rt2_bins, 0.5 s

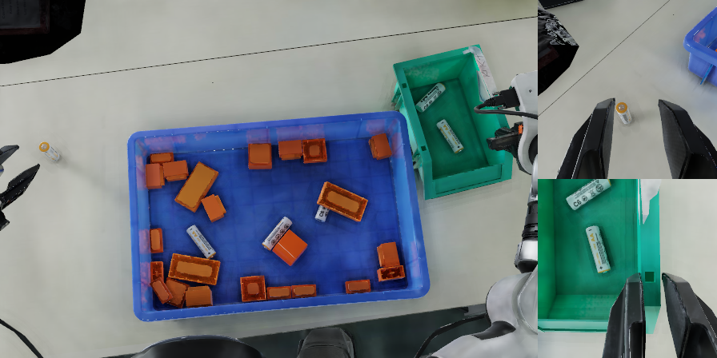R 336 -377 71, 49 8 -87, 15 -99 -1, 13. L 341 234 123, 66 -55 -52, -70 -69 -16, 30. Camera 75 -42 932, 26 -2 -97, -9 -100 0

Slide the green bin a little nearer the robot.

0 121 127 130 128 128 126 255 114 100 134 173 135 76 161
